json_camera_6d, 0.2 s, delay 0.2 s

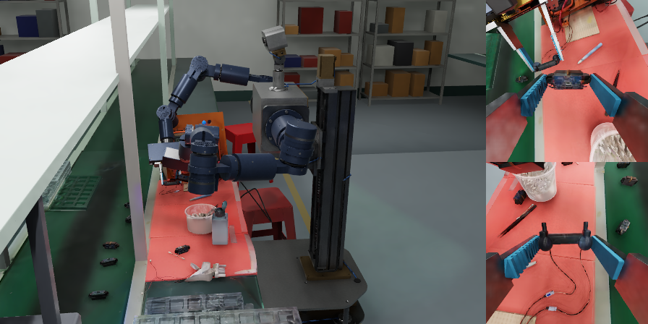R -283 77 1950, 15 93 -34, -97 7 -21, 64. L -225 58 1871, -16 49 86, 97 22 5, 56. Base. Camera 844, 0 -94 -34
{"right": {"position": [-0.283, 0.077, 1.950], "rotation": [0.174, -0.363, -0.915, -0.974, 0.074, -0.215], "gripper": 0.064}, "left": {"position": [-0.225, 0.058, 1.871], "rotation": [0.162, -0.843, 0.514, 0.974, 0.219, 0.052], "gripper": 0.056}, "base": [0.000, 0.000, 0.000]}

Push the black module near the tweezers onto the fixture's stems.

{"right": {"position": [-0.283, 0.077, 1.950], "rotation": [0.174, -0.363, -0.915, -0.974, 0.074, -0.214], "gripper": 0.023}, "left": {"position": [-0.268, 0.062, 1.885], "rotation": [-0.143, -0.939, 0.314, 0.970, -0.070, 0.231], "gripper": 0.015}, "base": [0.000, 0.000, 0.002]}
